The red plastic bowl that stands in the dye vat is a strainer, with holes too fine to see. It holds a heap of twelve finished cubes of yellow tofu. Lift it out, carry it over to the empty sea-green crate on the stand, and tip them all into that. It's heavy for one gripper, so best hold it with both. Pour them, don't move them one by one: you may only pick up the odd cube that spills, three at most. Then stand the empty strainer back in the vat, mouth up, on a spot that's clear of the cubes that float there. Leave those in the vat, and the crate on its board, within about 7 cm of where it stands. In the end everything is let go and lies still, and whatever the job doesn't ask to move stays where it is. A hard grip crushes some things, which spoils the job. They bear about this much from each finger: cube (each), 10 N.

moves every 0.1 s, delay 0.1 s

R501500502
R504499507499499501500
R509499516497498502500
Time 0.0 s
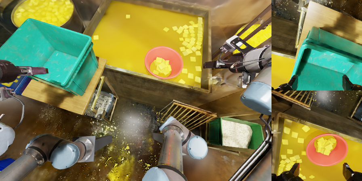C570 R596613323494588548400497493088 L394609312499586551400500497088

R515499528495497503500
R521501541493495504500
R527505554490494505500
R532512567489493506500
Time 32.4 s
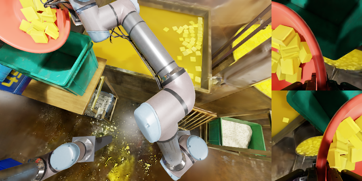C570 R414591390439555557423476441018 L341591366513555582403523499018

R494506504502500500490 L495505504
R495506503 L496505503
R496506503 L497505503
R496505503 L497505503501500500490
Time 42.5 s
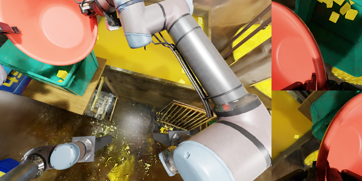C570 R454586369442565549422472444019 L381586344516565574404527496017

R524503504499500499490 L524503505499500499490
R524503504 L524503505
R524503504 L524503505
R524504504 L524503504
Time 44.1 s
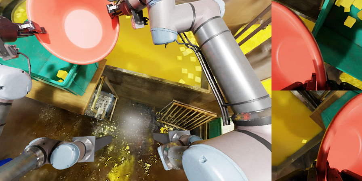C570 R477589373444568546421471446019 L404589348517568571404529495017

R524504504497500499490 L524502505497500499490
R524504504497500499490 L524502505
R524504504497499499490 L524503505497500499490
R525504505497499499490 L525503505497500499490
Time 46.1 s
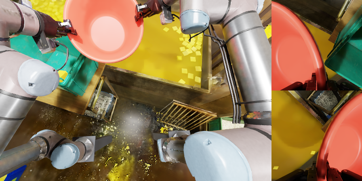C570 R505596378447577535420467451019 L432596353521577560406533491017

R518516509496500498490 L518514509496499499490
R518516509496500499490 L518515509496499498490
R517517509496500499490 L517516509496500498490
R516518509496500499490 L516516509496500498490
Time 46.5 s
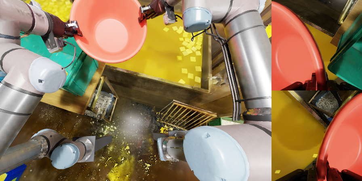C570 R509599380448579533419467452019 L436600355521579558406533490017

R515518509496500499490 L516517509496500498490
R515519510496500499490 L515517509496500498490
R515519510495500498490 L515517509496500498490
R515519510495500498490 L515517510496500498490
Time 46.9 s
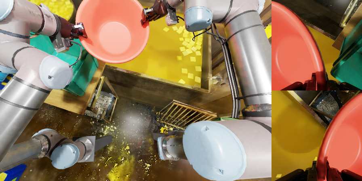C570 R513604382449580530419466453019 L440604357523581555407534488017

R515519510495500498490 L515517510496500498490
R515519510496500498490 L515517510496500499490
R515519510496500499490 L515517510496500499490
R515519510496500499490 L514517510496500499490
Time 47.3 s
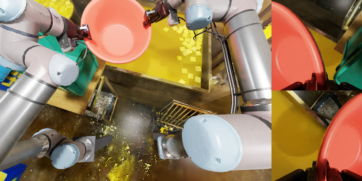C570 R516608384450582527418465454019 L443609359524582552407535487017

R514519509496500499490 L514518509496500498490
R514519509496499499490 L514518509496500498490
R514520510496500498490 L514519509496500498490
R514520510495500498490 L514519510496499498490
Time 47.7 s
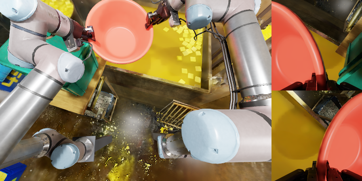C570 R520612385451584524418464455019 L447613361525584549407535486017

R515520510495500498490 L514519510496499498490
R514520510495500498490 L514518510496499498490
R514520509496500498490 L514518510496500498490
R514520509496500499490 L514518510496500499490
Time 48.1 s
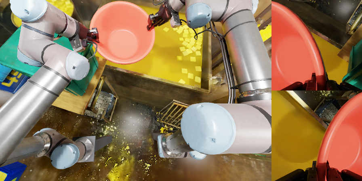C570 R523617388452585520417464457019 L450618363526585545408536484017

R514520509496500499490 L514518510496500499490
R515520509496500499490 L514518510496500499490
R514520510496500498490 L514518510496500498490
R514520510496500498490 L514518510496500498490
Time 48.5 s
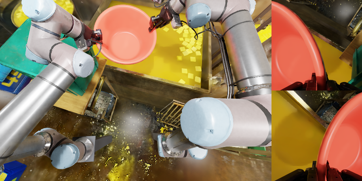C570 R526622389453586517417463458019 L453622365526587542408536483017

R514520510496500498490 L514519510496500498490
R514519510496500498490 L514518510496500498490
R514520509496500499490 L514518510496500498490
R514520509496500499490 L514518510496500498490
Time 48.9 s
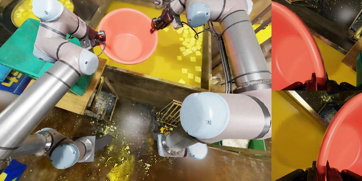C570 R529626391454588514416463460019 L456627367528588539409537482017

R515520509496500499490 L514518510496500499490
R515520510496500499490 L514518510496500499490
R515520510496500498490 L514519510496499499490
R514520510496499498490 L514519510496499498490
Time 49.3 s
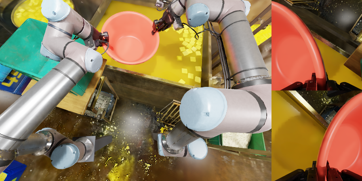C570 R532631393455589511416462461019 L459631369529589536409537481017

R514520510496500498490 L514519510496499498490
R514520509496500499490 L514519510496500498490
R514520509496500499490 L514518510496500499490
R514520509496500499490 L514518510497500499490
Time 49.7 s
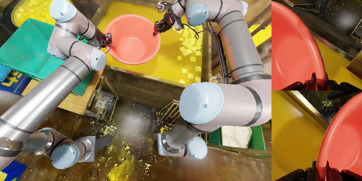C570 R535636395456589508416462462019 L463636371530590533410538479017

R514520509496500499490 L514519510497500499490
R514520509496500499490 L514519510497500499490
R514520509496500499490 L514519510497500498490
R515520509496500499490 L514519510497500498490
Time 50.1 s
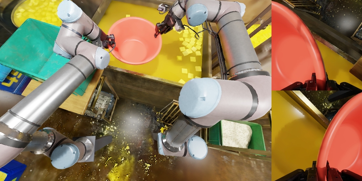C570 R539640397457590505415462463019 L466641373531590530410538478017

R515520509496500498490 L514519510497500498490
R514520509496500498490 L514518510497500499490
R514520509496500498490 L514518510497500499490
R514520510497500499490 L514518510497500499490
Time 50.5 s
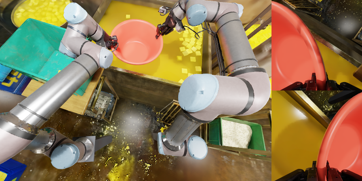C570 R542645399458591502415461465019 L469645375532591527411538477017

R514520510497500499490 L514519510497500499490
R515520510497500499490 L514519510497500499490
R515520509497500499490 L515519510497499499490
R515520509497500499490 L515519509497499499490
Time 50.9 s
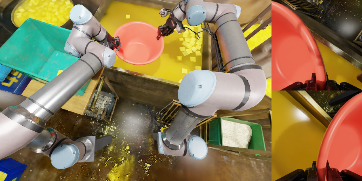C570 R545649401459591500414461466019 L472650377533591525411538476017

R515520509497500499490 L515519509497499499490
R514520509497500499490 L514519509497500499490
R514520509497500499490 L514519510497500499490
R514520509 L514519510
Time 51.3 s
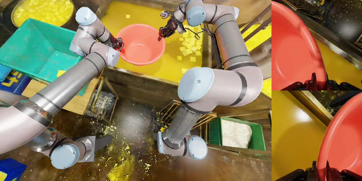C570 R548654403460591498414461467019 L475654378533592522411538475017

R514520510497500499490 L514519510498500499490
R514520510 L514520510
R514520510 L514520510498500499490
R515521509498500499490 L514520510
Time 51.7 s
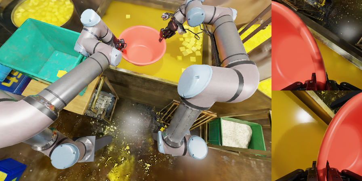C570 R551659405460592496414461468019 L478659381534592521411538474017

R515521509498500499490 L514520510498500499490
R514520509498499499490 L514519510498500499490
R514520509 L514519510
R514520509498499500490 L514519510498500499490
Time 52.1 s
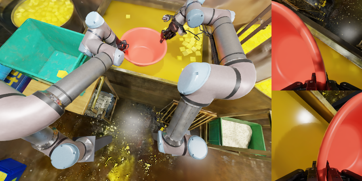C570 R554663407461592494413461468018 L482664383534592519412539473017

R514520509 L514519510
R514520509498500500490 L514519510
R514520509 L514519510499500499490
R515521509 L514519510
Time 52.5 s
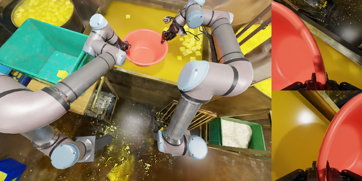C570 R558668409461592492414461468019 L485668385535592518412539473017

R515521509 L514520510499500499490
R514521509499500499490 L514519510
R514520510 L514519510
R514520510 L514519510
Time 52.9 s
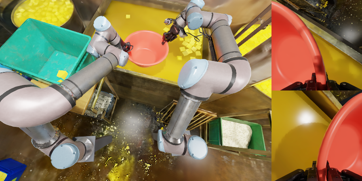C570 R561672411461592492413461469019 L488673387536592517412539473017

R515520510 L514519510499499500490
R515521510 L514519510
R515521510 L514520510
R514521509 L514520510
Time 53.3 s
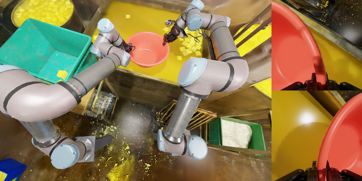C570 R564677413462592491413461469019 L491677389536592516412539472017

R514521509 L514520510
R514520509 L514520510
R514521509 L513520510
R514521509 L513520509
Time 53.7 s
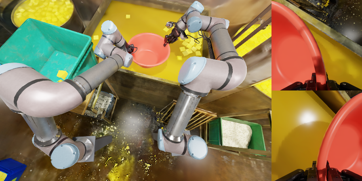C570 R567682415462592491413461469019 L494682391536592516412539472017

R513521509 L513520509
R513521508 L513521509
R513522508 L513521509
R513522508 L513521509
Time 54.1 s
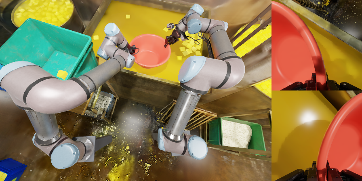C570 R570686417462592491413461469019 L497687392536592516412539471017

R513522508 L513521509
R513522507 L512521508
R512522507 L512522507
R511523506 L511522506
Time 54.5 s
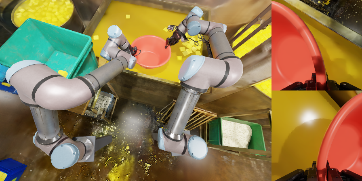C570 R573691419462592491413461469019 L500692394536592516412539471017

R511524506 L510523506
R510524505 L510523506
R510523504 L509523505
R509523503 L508522504
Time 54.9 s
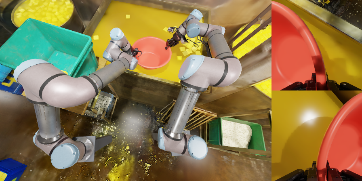C570 R575697420462592491413461469019 L502697395536592516412539471017

R507522502 L507521503
R506521501 L506519502
R506519501 L505518502
R505517501 L505516501
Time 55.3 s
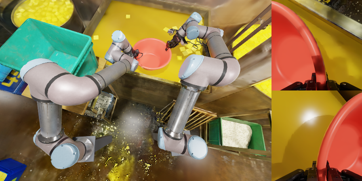C570 R577701421462592491413461469019 L504702396536592516412539471017

R505516501 L504515501
R504515500 L504514501
R504514500 L503513501
R504513500 L503512501
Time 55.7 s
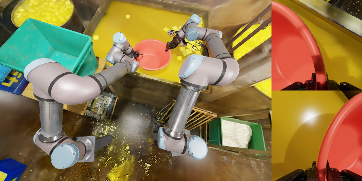C570 R578705421462592491413461469019 L505705396536592516412539471017

R503512500 L503511501
R503511500 L502510501
R503510500 L502509501
R503509500 L502508501
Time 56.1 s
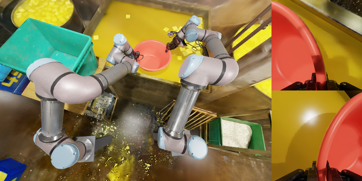C570 R578707421462592491413461469019 L505707396536592516412539472017

R502509500 L502507500
R502508500 L502507500
R502508500 L502507500
R502507500 L502506501
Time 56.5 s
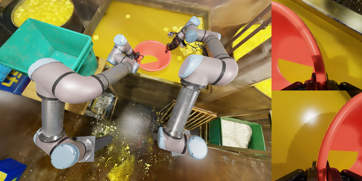C570 R579708421462592491413461469019 L506709396536592516412539471017

R502507500 L502506501
R502507500 L502506501
R502507500 L502506501
R502506500 L501505501
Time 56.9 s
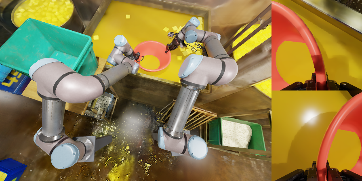C570 R579709421462592491413461469019 L506710396536592516412539471017

R502506499 L501505501
R502506499 L501505501
R502506499 L501505501
R502506500 L501505501
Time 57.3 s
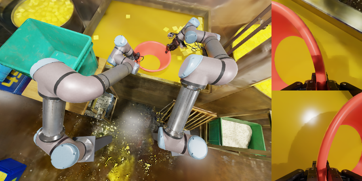C570 R579710421462592491413461469019 L506711396536592516412539471017

R502506500 L501505501
R502505500 L501504501
R501505500 L501503501
R501504500 L501503500
R501504499 L501503500
R501504499 L500503500
R501504499 L500503500
R501504499 L500503500
R501504499 L500503500
R501504499 L500503500
R501504499 L500503501
R501504499 L500503501
R501504499 L500503501
R501503499 L500503501
R501503499499500500520 L500503501500500500522
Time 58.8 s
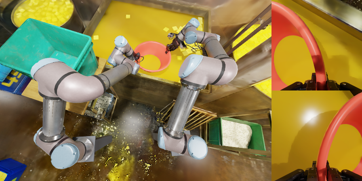C570 R579711421462592492413461469019 L507711396536592516412539472017

R501503499499500500520 L500503501500500500522
R500503499499500500520 L500503500500500500522
R501503500499500500520 L500503500500500500522
R501503500499500500519 L500503500500500500520
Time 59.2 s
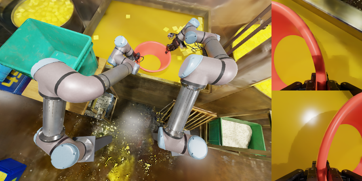C570 R579711421462592491413461469027 L507711396536592516412539472027

R501502501500500500505
R501502501 L500502500
L500502500
hold
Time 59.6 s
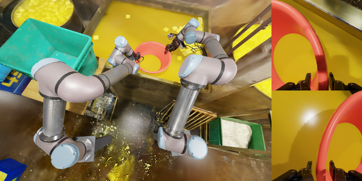C570 R579712421462592490413461469038 L507712396536592516412539472039

hold
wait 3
R502494500 L498494499
R504488500 L495488498
R506483501 L493483498
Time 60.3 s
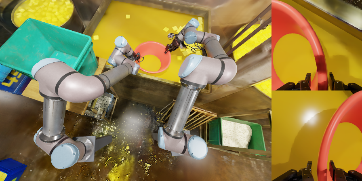C570 R580712421462592491413461469038 L507712396536592516412539472039

R508478502 L492478497
R509475502 L491476497
R509475502 L491475496
R509475502 L491475496
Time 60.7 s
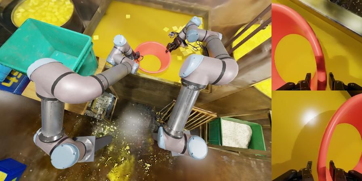C570 R581708421462592491413461469038 L505708396536592516412539472039

R509475502 L491475496
R509475502500500500540 L491475496500500500540
R510475502500500500540 L491475496500500500540
R510474502500500500540 L491475496500500500540
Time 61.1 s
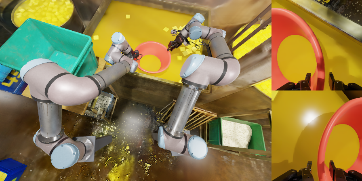C570 R584703422462592491413461469038 L503703395536592516412539472039

R510474502500500500540 L490475496500500500540
R509474503500500500540 L490474496500500500539
R509474503500500500526 L490474496500500500524
R509474503500500500512 L490474496500500500509
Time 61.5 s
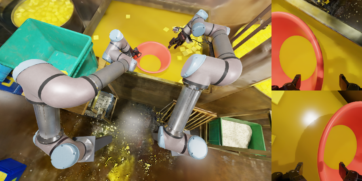C570 R586697422462592491413461469077 L501697394535592516412539471079

R507479502500500500509 L493480497500500500509
R505485501500500500505 L495485498500500500505
R503490500 L497491499
R502494500 L498494499
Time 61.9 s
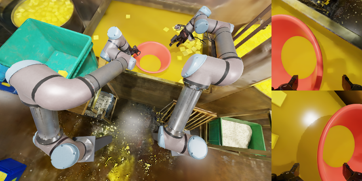C570 R588692423461592490413460469087 L499693393535592516412538471087

R501496500 L499496499
R500497500 L499496500
L499497500
hold
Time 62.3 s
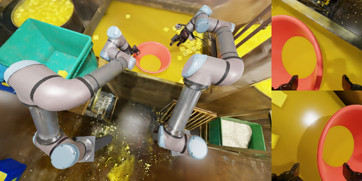C570 R588691423462592490413461469087 L499692393535592516412538471087

hold
hold
hold
hold
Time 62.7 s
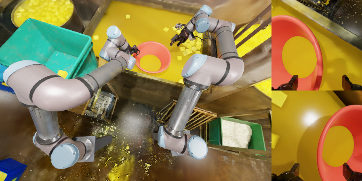C570 R588691423462592491413461469087 L498691393535592516412539471087

hold
hold
hold
hold
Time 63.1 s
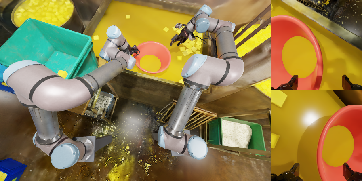C570 R588691423462592491413461469087 L498691393535592516412539471087

hold
hold
hold
hold
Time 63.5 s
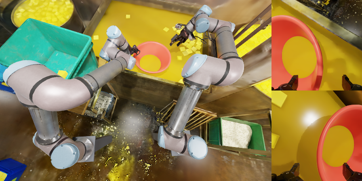C570 R588691423462592491413461469087 L498691393535592516412539471087

hold
hold
hold
hold
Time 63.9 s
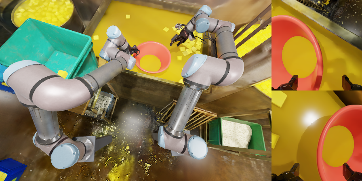C570 R588691423462592491413461469087 L498691393535592516412539471087

done
